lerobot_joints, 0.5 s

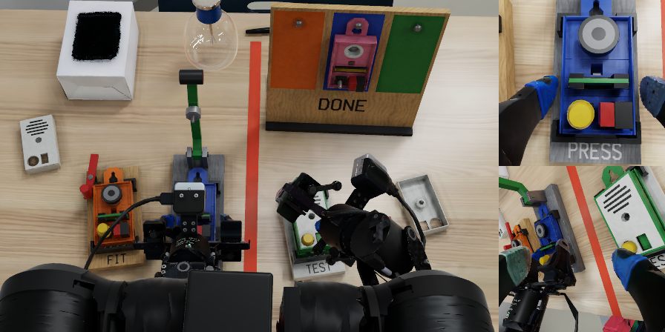R joints -17 20 -11 118 58 -36 -48, 243 -74 140, 51 42 -75, -31 -73 -61, 71. L joints 14 -5 27 86 -8 27 22, 260 81 38, 71 2 -70, 2 -100 0, 72. Camera -99 -8 1012, 42 1 -91, 2 -100 0
{"right_j1.pos": -16.5, "right_j2.pos": 19.6, "right_j3.pos": -10.5, "right_j4.pos": 117.6, "right_j5.pos": 57.7, "right_j6.pos": -35.5, "right_j7.pos": -48.1, "right_grip.pos": 77, "left_j1.pos": 13.7, "left_j2.pos": -4.6, "left_j3.pos": 26.8, "left_j4.pos": 85.8, "left_j5.pos": -8.2, "left_j6.pos": 26.8, "left_j7.pos": 21.6, "left_grip.pos": 79}

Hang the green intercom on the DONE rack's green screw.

{"right_j1.pos": 8.2, "right_j2.pos": 25.7, "right_j3.pos": -29.7, "right_j4.pos": 104.6, "right_j5.pos": 35.9, "right_j6.pos": -34.9, "right_j7.pos": -71.0, "right_grip.pos": 78, "left_j1.pos": 12.1, "left_j2.pos": -14.2, "left_j3.pos": 20.6, "left_j4.pos": 99.1, "left_j5.pos": -15.6, "left_j6.pos": 18.2, "left_j7.pos": 35.2, "left_grip.pos": 79}
